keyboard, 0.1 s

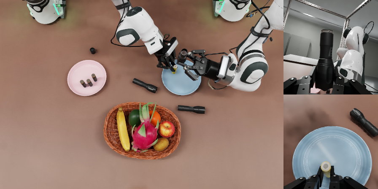R 141 1002 489, 55 75 -38, -56 -1 -83, 18. L 148 806 435, -93 -30 22, 29 -19 94, 38. Camera 1050, -2 94 33, 100 2 0

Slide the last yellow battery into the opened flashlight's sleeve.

R> a1 r4 x18 L> x38
